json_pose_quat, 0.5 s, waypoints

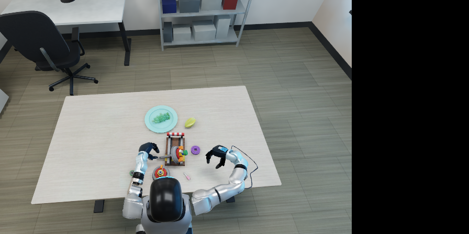R 228 -258 150, -64 52 -57, 64 77 -1, 41, tips -56 57 113, -53 105 120, -62 49 36. L 351 63 67, -12 -53 -84, 97 -23 1, 22, tips 2 66 123, 1 96 129, 42 42 54. Camera -154 -32 1215, 56 -3 -83, -7 -100 -1
{"right": {"position": [0.228, -0.258, 0.150], "rotation": [0.439, -0.303, -0.832, -0.153], "gripper": 0.041, "thumb": [-0.056, 0.057, 0.113], "index": [-0.053, 0.105, 0.120], "middle": [-0.062, 0.049, 0.036]}, "left": {"position": [0.351, 0.063, 0.067], "rotation": [0.177, 0.754, 0.594, -0.219], "gripper": 0.022, "thumb": [0.002, 0.066, 0.123], "index": [0.001, 0.096, 0.129], "middle": [0.042, 0.042, 0.054]}}

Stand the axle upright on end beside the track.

{"right": {"gripper": 0.045}, "left": {"position": [0.348, 0.042, 0.017], "rotation": [0.184, 0.700, 0.651, -0.229], "gripper": 0.029, "thumb": [0.001, 0.066, 0.123]}}
